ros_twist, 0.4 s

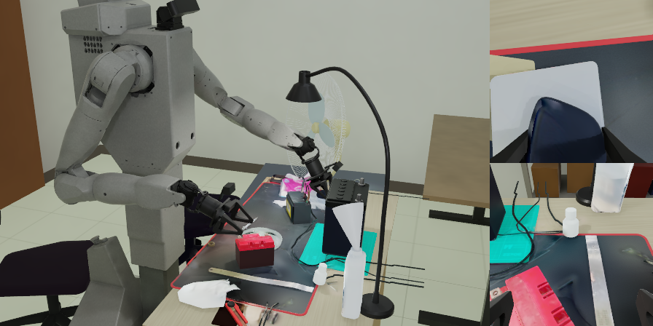R 453 -252 148, 93 -1 -36, -1 -100 1, 89. L 604 281 58, 51 -9 -86, -13 -99 3, 48. Camera 969 -1652 896, -32 88 -34, 94 34 0

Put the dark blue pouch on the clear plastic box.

right_twist: {linear: {x: 0.000, y: 0.000, z: 0.000}, angular: {x: 0.00, y: 0.00, z: 0.00}}
right_gripper: {position: 0.089}
left_twist: {linear: {x: 0.008, y: 0.009, z: -0.006}, angular: {x: 0.02, y: -0.02, z: 0.02}}
left_gripper: {position: 0.076}
